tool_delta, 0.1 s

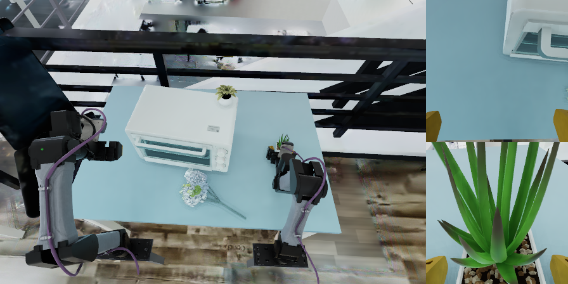R 355 947 546, 20 31 93, 98 0 -21, 78. L -367 655 373, 3 86 51, 100 0 -6, 89. Camera 979, 1 85 53, 100 -1 0

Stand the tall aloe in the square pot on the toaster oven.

R501498500501500500489 L500500500500500500501
